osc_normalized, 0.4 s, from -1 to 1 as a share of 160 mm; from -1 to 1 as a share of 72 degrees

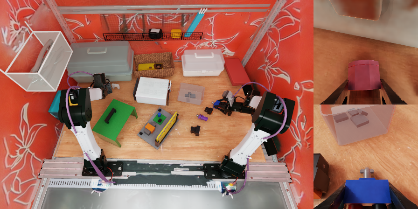R 375 -331 23, 46 74 -50, 84 -54 -2, 43. L 493 391 23, 66 30 -69, 33 -94 -9, 32. Camera -117 12 845, 51 3 -86, 2 -100 -2

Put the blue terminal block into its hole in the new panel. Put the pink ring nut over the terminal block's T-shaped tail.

[0.002, -0.003, 0.020, 0.001, 0.003, 0.001, 1.00, 0.003, -0.001, 0.031, -0.001, -0.003, -0.001, 1.00]
